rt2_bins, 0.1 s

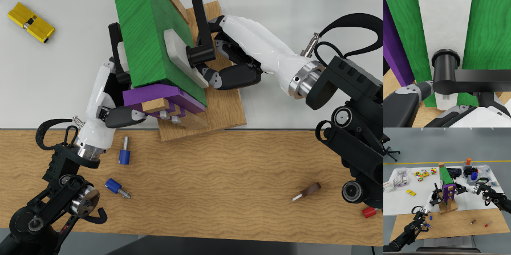R 451 -5 190, -30 90 -33, 95 32 0, 0, tips -4 126 200, -3 147 204, -13 120 143, -34 125 144, -52 130 146. L 430 54 188, 31 -86 41, 94 33 -2, 49, tips 11 101 207, 12 169 214, 20 119 144, 41 125 145, 59 131 146. Camera 317 -162 859, 6 22 -97, 12 -97 -21

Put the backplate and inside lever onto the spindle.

0 128 128 128 128 128 128 255 128 128 128 128 128 128 128 128 128 128 128 128 128 128 128 127 130 128 128 128 128 120 128 128 128 128 128 128 128 128 128 128 128 128 128 128 128
